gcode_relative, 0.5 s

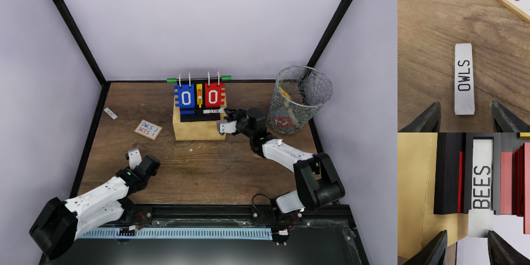R 389 -108 184, 77 54 -34, 38 4 92, 36. L 205 284 48, 63 29 -72, 41 -91 -2, 43. Camera -172 3 959, 52 1 -86, 0 -100 -1

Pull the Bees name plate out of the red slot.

T1 G91 G1 X0.8 Y-1.2 Z-1.1 A-0.3 B0.2 C-0.3 S36.3
T2 G91 G1 X0.3 Y-0.1 Z0.2 A0.0 B0.0 C0.0 S44.2
